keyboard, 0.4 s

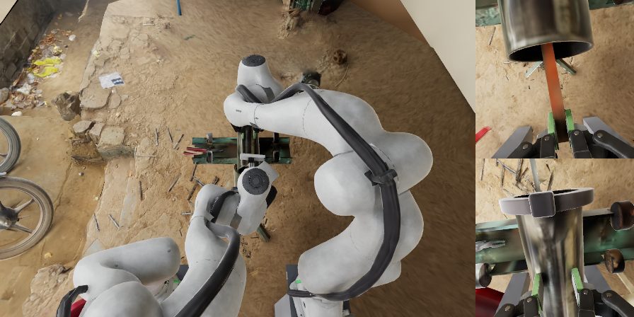R 51 860 665, 0 100 -1, 100 0 1, 40. L 52 934 456, 0 93 36, 100 -1 1, 15. Camera 1863, 1 84 54, 100 -1 0

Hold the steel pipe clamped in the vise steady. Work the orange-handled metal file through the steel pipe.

L> f5 w27 x14
